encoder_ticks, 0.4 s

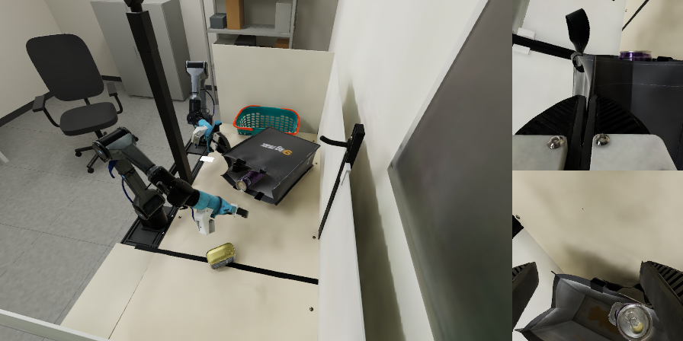R joints -19 75 -42 50 44 53, 323 -254 121, 55 37 -75, -83 33 -44, 92. L joints -80 72 -21 -60 -50 112, 221 7 195, 79 -58 -17, -30 -13 -94, 1. Camera 500 -743 839, -14 70 -70, 98 20 0
1837,2902,1570,2622,2550,2647,92,1133,2868,1805,1362,1474,3323,1

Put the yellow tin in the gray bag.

1673,2942,1555,2602,2635,2671,92,1133,2868,1805,1362,1474,3323,0
